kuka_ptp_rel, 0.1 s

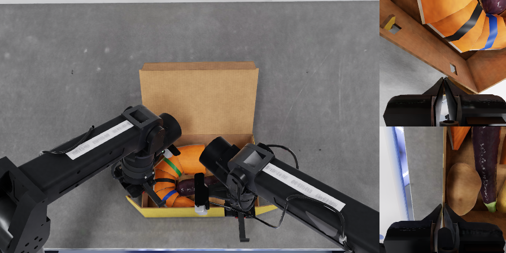R joints 46 93 66 -64 -1 -46, 187 -105 70, -3 0 -100, 100 3 -3, 2. L joints -39 108 82 -79 -2 8, 218 127 63, -21 21 -95, -75 -67 2, 2. Camera -15 -15 848, 46 2 -89, 2 -100 -1

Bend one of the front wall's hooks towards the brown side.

R: GRIP(0.0)
L: PTP_REL {A1 0.19, A2 0.08, A3 0.02, A4 0.11, A5 -0.24, A6 0.09}
L: GRIP(17.5)
